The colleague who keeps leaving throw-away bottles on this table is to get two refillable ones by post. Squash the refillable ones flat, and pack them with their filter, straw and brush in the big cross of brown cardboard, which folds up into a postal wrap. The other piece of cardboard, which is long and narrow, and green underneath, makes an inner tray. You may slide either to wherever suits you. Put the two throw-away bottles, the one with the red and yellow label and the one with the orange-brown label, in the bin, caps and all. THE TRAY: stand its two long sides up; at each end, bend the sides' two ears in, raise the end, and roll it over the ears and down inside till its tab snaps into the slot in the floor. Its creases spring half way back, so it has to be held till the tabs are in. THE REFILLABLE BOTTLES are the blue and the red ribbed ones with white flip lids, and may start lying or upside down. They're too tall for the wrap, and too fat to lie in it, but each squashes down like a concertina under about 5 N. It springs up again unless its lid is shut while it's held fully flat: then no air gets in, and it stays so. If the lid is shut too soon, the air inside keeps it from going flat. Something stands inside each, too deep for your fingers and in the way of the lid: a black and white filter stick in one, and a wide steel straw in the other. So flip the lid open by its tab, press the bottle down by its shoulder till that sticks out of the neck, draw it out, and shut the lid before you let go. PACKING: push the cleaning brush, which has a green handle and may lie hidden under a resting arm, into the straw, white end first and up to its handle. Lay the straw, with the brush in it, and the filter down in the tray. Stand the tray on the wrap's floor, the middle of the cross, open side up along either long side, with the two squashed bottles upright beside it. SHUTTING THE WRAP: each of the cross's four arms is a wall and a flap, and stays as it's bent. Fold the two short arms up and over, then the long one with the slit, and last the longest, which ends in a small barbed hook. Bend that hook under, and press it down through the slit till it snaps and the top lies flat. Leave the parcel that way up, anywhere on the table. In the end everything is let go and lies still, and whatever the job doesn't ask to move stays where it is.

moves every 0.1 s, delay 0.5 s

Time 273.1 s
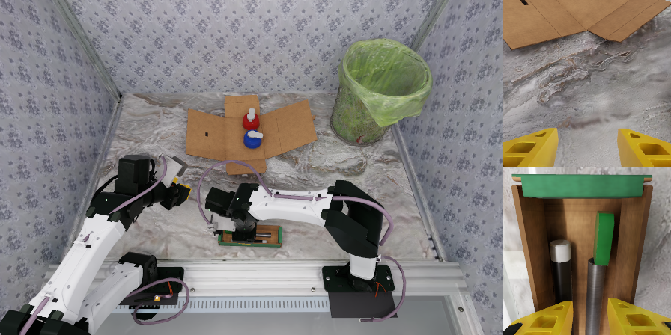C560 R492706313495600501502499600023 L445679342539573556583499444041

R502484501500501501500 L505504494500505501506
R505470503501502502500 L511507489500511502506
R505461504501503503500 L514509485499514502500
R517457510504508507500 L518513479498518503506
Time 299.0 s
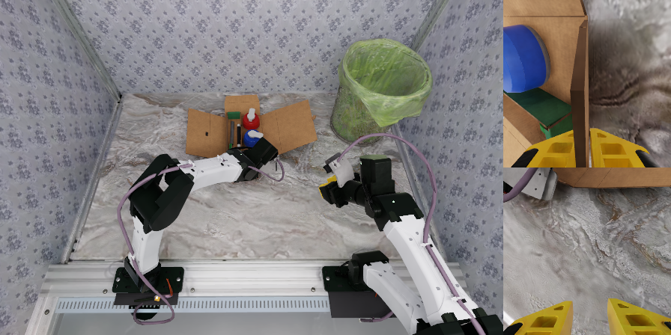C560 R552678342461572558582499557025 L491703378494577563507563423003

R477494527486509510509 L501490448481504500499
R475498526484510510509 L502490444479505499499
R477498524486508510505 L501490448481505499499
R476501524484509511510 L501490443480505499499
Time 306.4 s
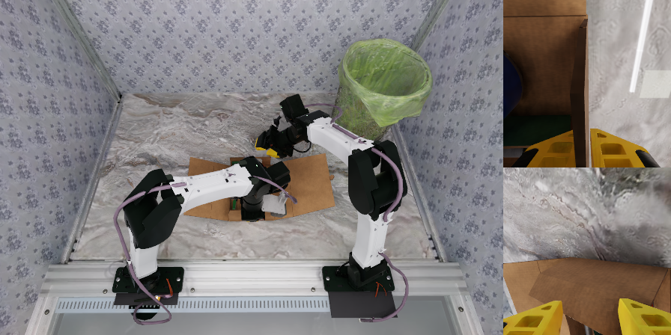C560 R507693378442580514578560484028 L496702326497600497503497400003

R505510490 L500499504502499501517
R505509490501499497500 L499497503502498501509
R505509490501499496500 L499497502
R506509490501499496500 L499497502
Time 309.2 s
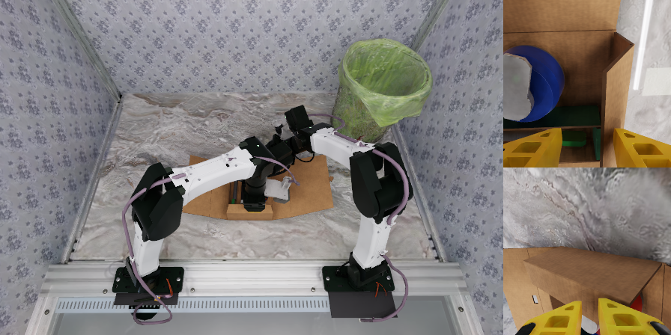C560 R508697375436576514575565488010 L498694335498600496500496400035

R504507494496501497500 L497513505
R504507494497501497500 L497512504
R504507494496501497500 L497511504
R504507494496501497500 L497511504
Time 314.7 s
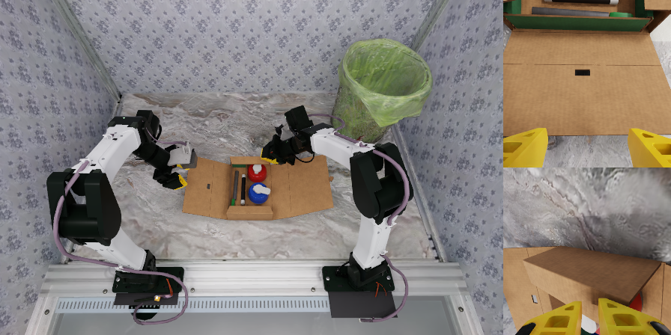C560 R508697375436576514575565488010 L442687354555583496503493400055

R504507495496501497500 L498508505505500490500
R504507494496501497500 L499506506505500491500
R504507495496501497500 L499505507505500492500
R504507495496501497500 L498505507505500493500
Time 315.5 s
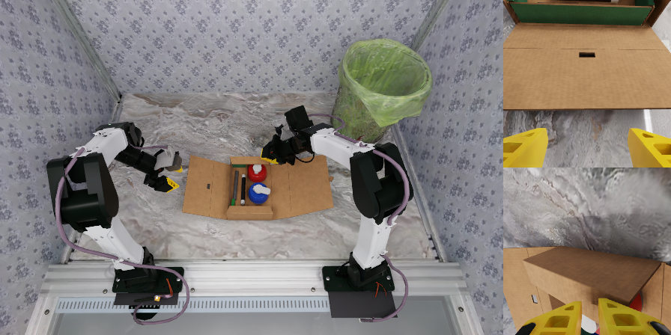C560 R508697375436576514575565488010 L438694355569572494499492400055

R504507495496501497500 L502499505505499497500
R504507494496501497500 L502500505504499497500
R504507495496501497500 L501500505504499498500
R504507495496501497500 L501500504504499498500
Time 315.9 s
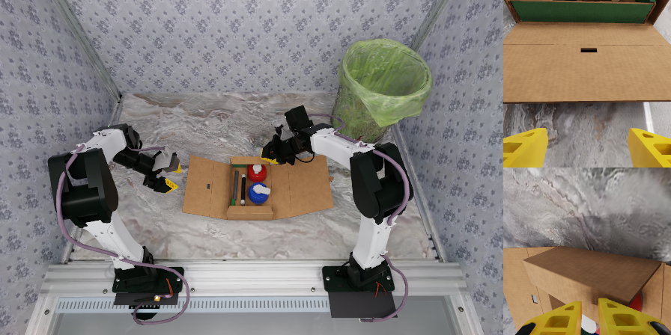C560 R508697375436576514575565488010 L437695355571570494498493400055

R504507495496501497500 L500500504503499499500
R504507494496501497500 L500499503
R504507494496501497500 L500499502
R504507495496501497500
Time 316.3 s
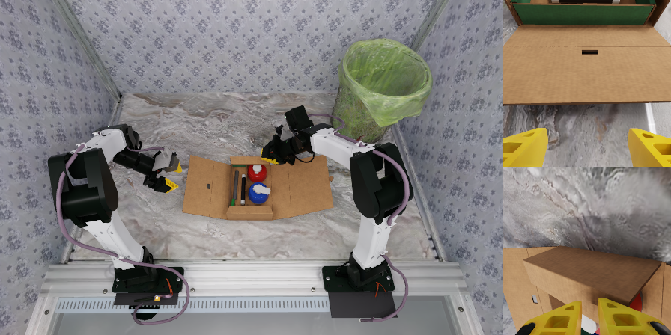C560 R508697375436576514575565488010 L438695355572569495498495400055

R504507495496501497500
R504507495496501497500
R504507495496501497500
R504507494496501497500
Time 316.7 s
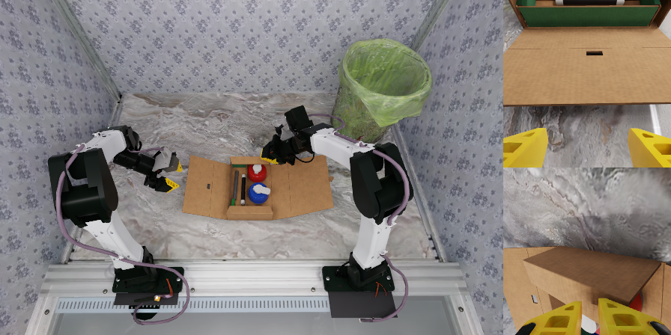C560 R508697375436576514575565488010 L438696356573568497499497400055

R504507494496501497500
R504507495496501497500
R504507495496501497500
R504507495496501497500
R504507494496501497500
R504507495496501497500
R504507495496501497500
R504507494496501497500
R504507495496501497500
R504507495496501497500
R504507495496501497500
R504507494496501497500 L501507500
R504507495496501497500 L502515499
R504507494496501497500 L503523500501499500500
R504507495496501497500 L503527502
R504507495496501497500 L502521505
R504507495496501497500 L501514506
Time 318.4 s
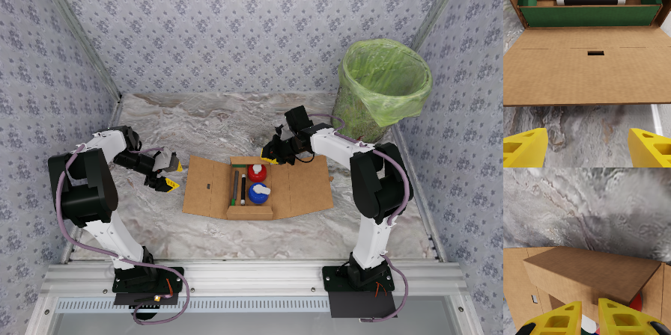C560 R508697375436576514575565488010 L438696356573568497499497400055

R504507495496501497500 L511510506
R504507495496501497500 L521509503
R504507495496501497500 L529507502
R504507495496501497500 L532503504
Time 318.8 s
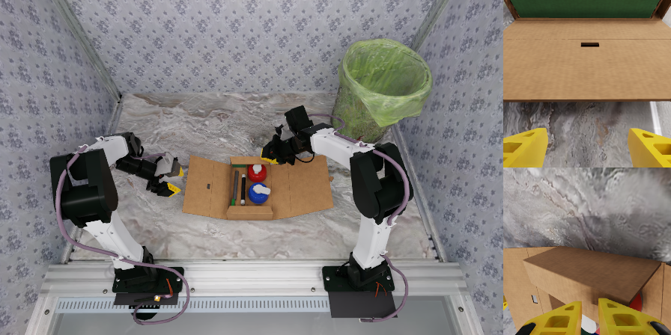C560 R508697375436576514575565488010 L438701355573568498500497400055

R504507495496501497500 L528485507
R504507494496501497500 L524469508503498498500
R504507494496501497500 L527459508502498495500
R504507495496501497500 L532455508502498493500
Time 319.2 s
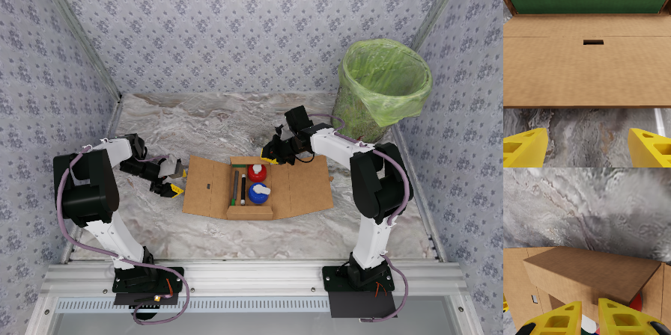C560 R508697375436576514575565488010 L443704354572569497500496400055

R504507495496501497500 L539458506500499490500
R504507495496501497500 L544460504499499489500
R504507494496501497500 L547465504499499489500
R504507494496501497500 L548467508500499490500
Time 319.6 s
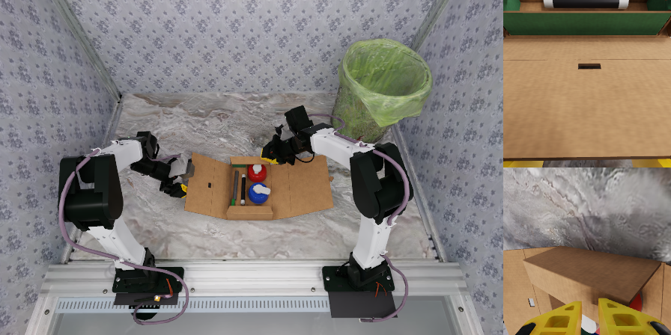C560 R508697375436576514575565488010 L450699354572569499500498400055

R504507495496501497500 L536474511502498492500
R504507495496501497500 L537476513503498493500
R504507495496501497500 L540475514504498494500
R504507494496501497500 L534477513505499494500
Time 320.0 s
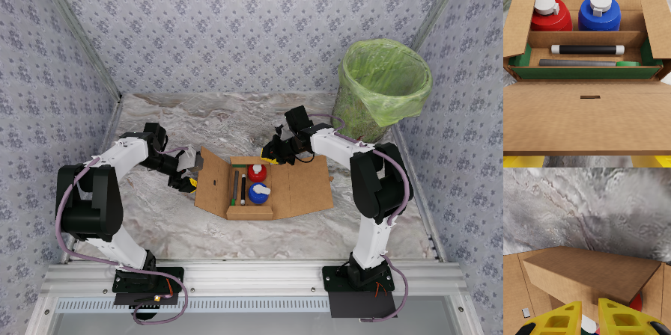C560 R508697375436576514575565488010 L459690354576565498500496400055

R504507495496501497500 L523480514506500495500
R504507495496501497500 L525487516506499496500
R504507494496501497500 L535491515507500496500
R504507494496501497500 L544500514508500496500
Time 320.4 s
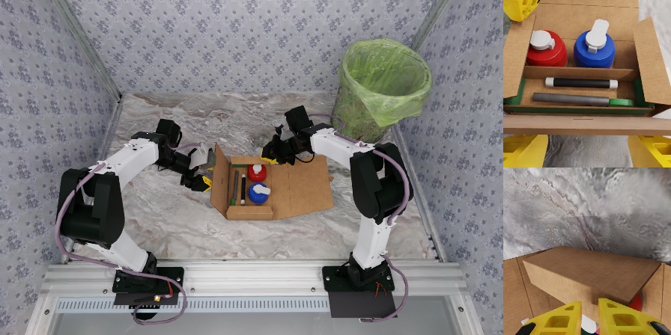C560 R508697375436576514575565488010 L471686352578563496501492400055

R504507495496501497500 L545510514507500497500
R504507495496501497500 L538523515506499498500
R504507495496501497500 L532534516505498499500
R504507495496501497500 L524541516504498500500
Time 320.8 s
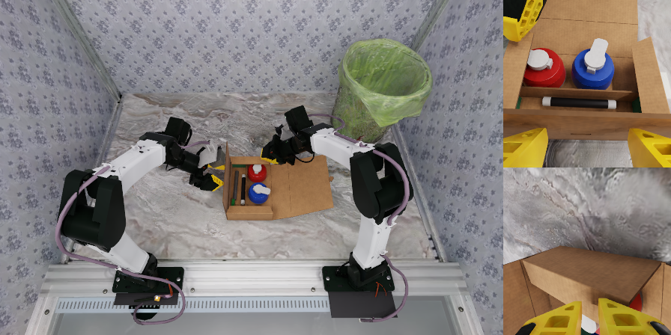C560 R508697375436576514575565488010 L478684352579561495502491400055

R504507495496501497500 L517544516504497501500
R504507494496501497500 L511533515505497501500
R504507495496501497500 L507524515505497502500
R504507494496501497500 L495506514505497502500
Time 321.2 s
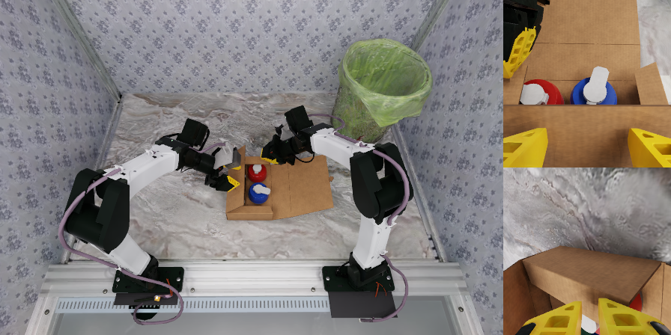C560 R508697375436576514575565488010 L489686352581558496499494400055

R504507494496501497500 L484494513504498501500
R504507495496501497500 L471493511503498500511
R504507495496501497500 L460493509503499499511
R504507495496501497500 L462491505504501498505
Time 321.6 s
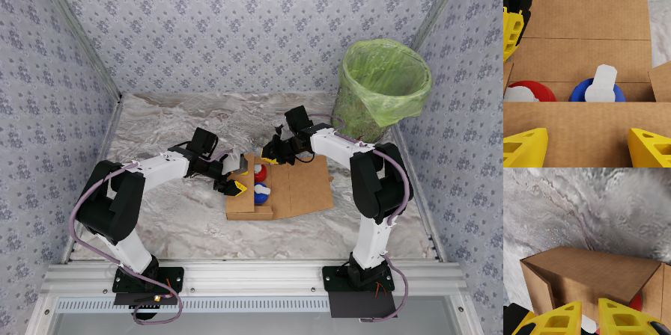C560 R508697375436576514575565488010 L493694352582557496500494400055

R504507495496501497500 L464496499504504496505
R504507494496501497500 L465502496503505494505
R504507495496501497500 L467505495503505494500
R504507495496501497500 L480505495502505495500
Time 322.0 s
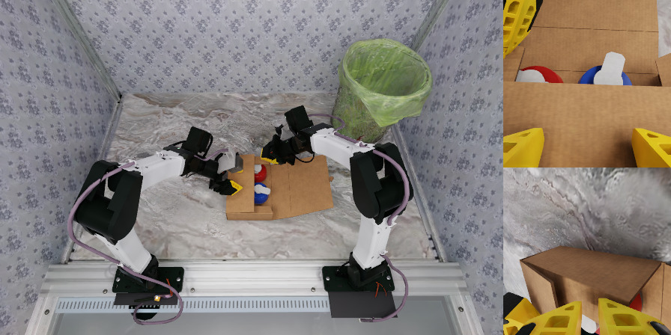C560 R508697375436576514575565488010 L485694355581559500505494400066

R504507495496501497500 L494505493501506497500
R504507495496501497500 L503516494500505497500
R504507494496501497500 L506525495499504497500
R504507494496501497500 L506527497499503497500
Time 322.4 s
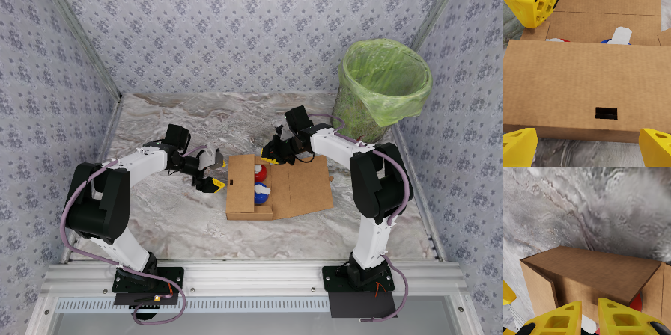C560 R508697375436576514575565488010 L471692357583556503506497400071

R504507495496501497500 L510527501501503497500
R504507495496501497500 L513521505503503497500
R504507495496501497500 L515518506503503497500
R504507494496501497500 L512514506502502497500
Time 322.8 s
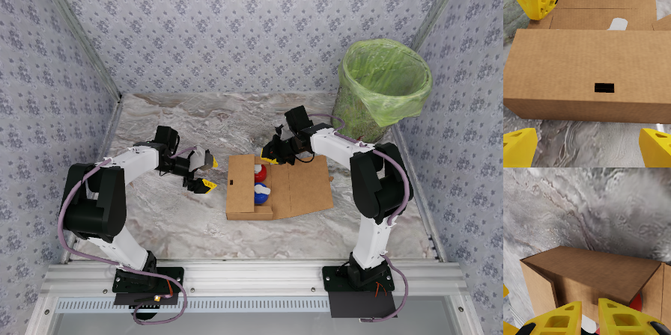C560 R508697375436576514575565488010 L468694355584554502504496400071

R504507495496501497500 L511511506502501497500
R504507495496501497500 L512510505
R504507495496501497500 L514509504
R504507494496501497500 L515509504
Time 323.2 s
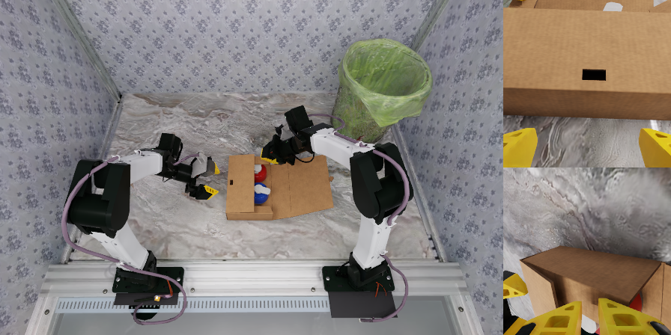C560 R508697375436576514575565488010 L470700354584554500503496400071

R504507494496500497500 L514509504
R504507495496501497500 L511510504
R504507495496501497500 L508510504
R504507495496501497500 L506510504
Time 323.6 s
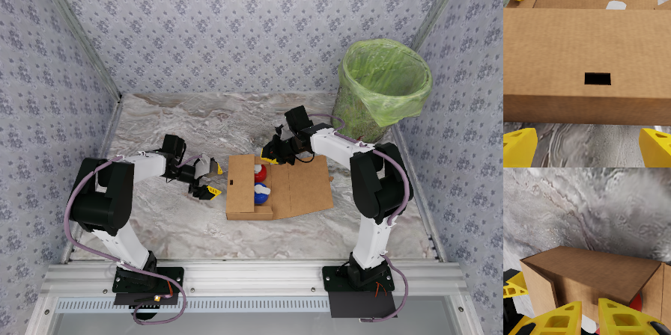C560 R508697375436576514575565488010 L472701355585553501503497400071

R504507495496501497500 L505510504
R504507495496501497500 L505510503
R504507495496501497500 L505510503
R504507494496501497500 L504508502
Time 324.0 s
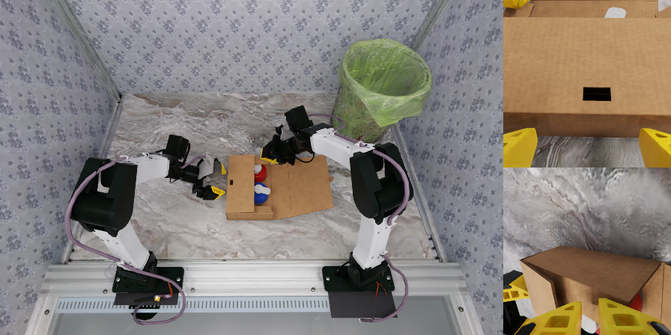C560 R508697375436576514575565488010 L475701355585552501502497400071

R504507495496501497500 L503504502
R504507495496501497500 L502500502
R504507494496501497500
R504507494496501497500
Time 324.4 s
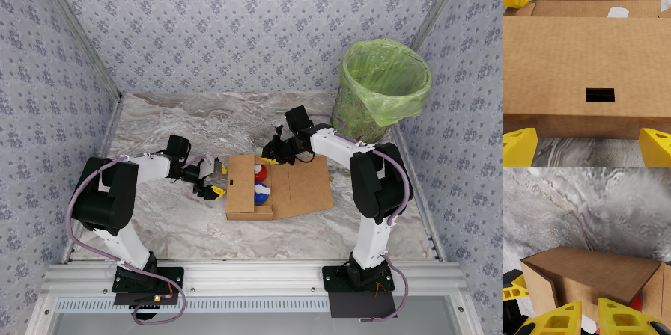C560 R508697375436576514575565488010 L475702355585552500502497400071

R504507495496501497500
R511494494496500497500 L501499499
R517480493497500497500 L502498498499501500500
R521471493497500497500 L502497498
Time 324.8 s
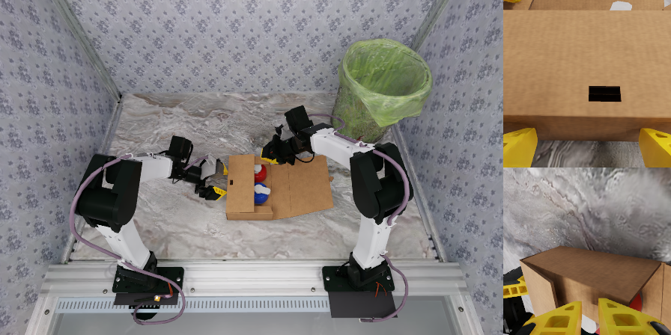C560 R508697375436576514575565488010 L476703356585552500502498400071

R529463497500500498511 L502497498
R534454504505500501511 L502497498
R533447510510499503506 L502497499
R533445511512498504507 L502497499
R533448509513497504507 L501497499
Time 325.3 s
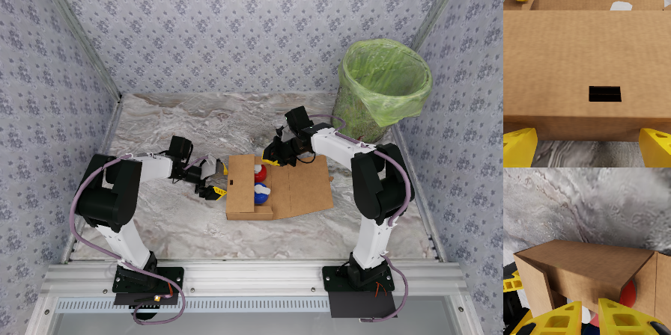C560 R511697370440580508578560485010 L476703356585552500502498400071

R532453508512497504500 L501497500
R534455506512497505506 L501497500
R534457505512496505506 L501497500
R532457505513496505500 L501497500
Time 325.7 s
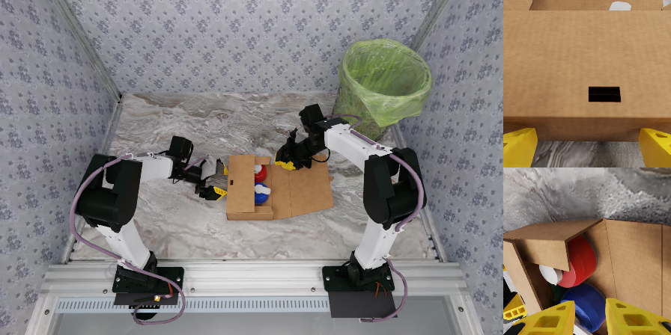C560 R523692367444583506581556481023 L476703355585552500501498400071

R532457503513495506506 L500497501
R533458501514494506506 L500498501
R532460501514494506500 L500498501
R533465498513493506510
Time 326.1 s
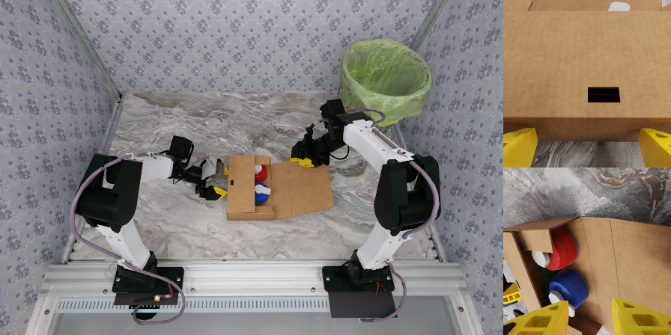C560 R537687365446584508582554482032 L477703355585552500501497400071

R530469497512492506510
R527472497511492507506
R519473501511493507500
R510480504509493507500
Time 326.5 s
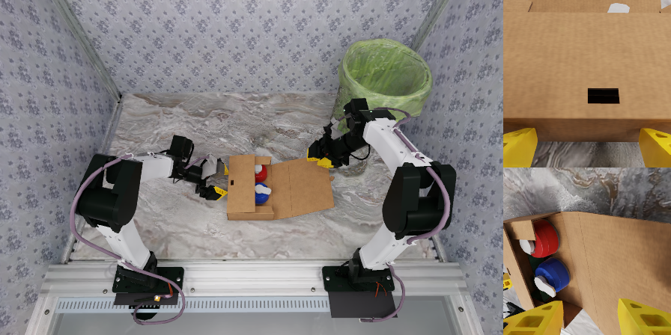C560 R550683363447584509583554485037 L477703355585552499501496400071

R504487508508492508500
R502492510506493508500
R502496512505495508500
R502496513505496508500
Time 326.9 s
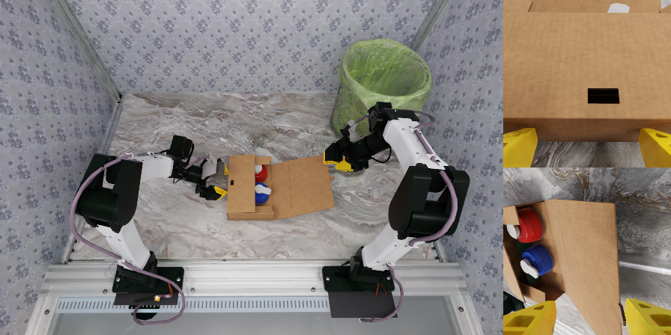C560 R561681358446584507583555489047 L477703355585552499501496400071

R501494513505497508500
R502493513505498508500
R502493514504499507500
R502493515505499507500
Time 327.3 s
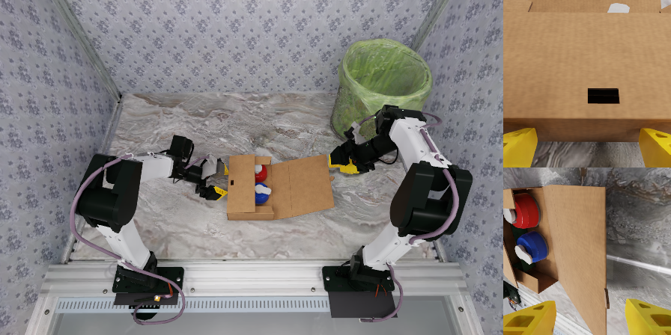C560 R563683356444583502582556495047 L477703355585552499501496400071

R501491515505500507500
R500489515506501506500
R500487516506502506500
R499486516506502506500
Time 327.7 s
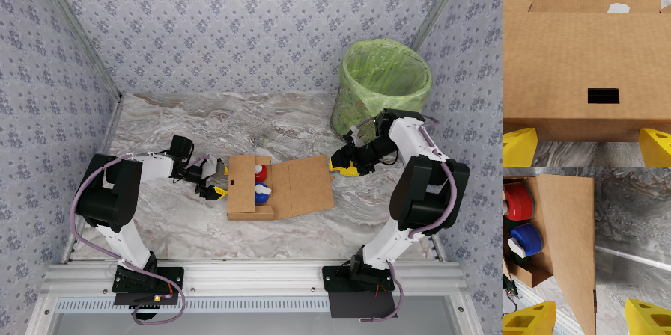C560 R564685355442581497581558497047 L477703355585552499501496400071

R499486516506502506500
R499487516506502506500
R499489513505502505500
R498493508503502504500
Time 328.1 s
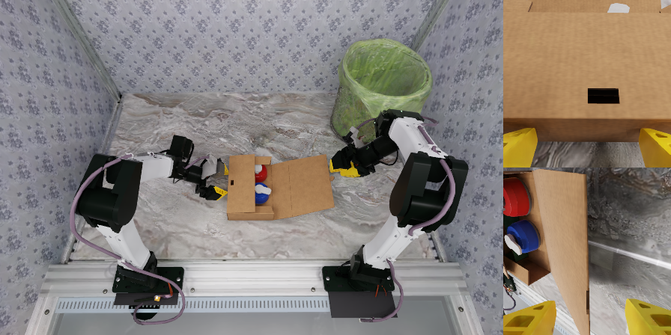C560 R564687355441581496581559499047 L477703355585552499501496400071

R498497504501501503500
R499499502
hold
hold
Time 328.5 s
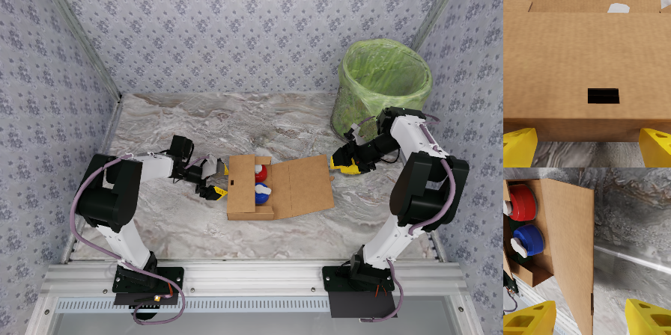C560 R564684358439579500579561500047 L477703355585552499501496400071

hold
hold
R496511500500499499500
R490523499
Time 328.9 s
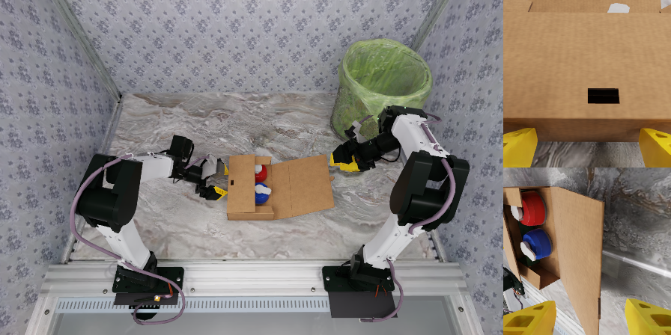C560 R564683359437578501578563500047 L477703355585552499501496400071

R491523499500498499500
R492520499
R487515502
R480516502
R473518500
R471516501
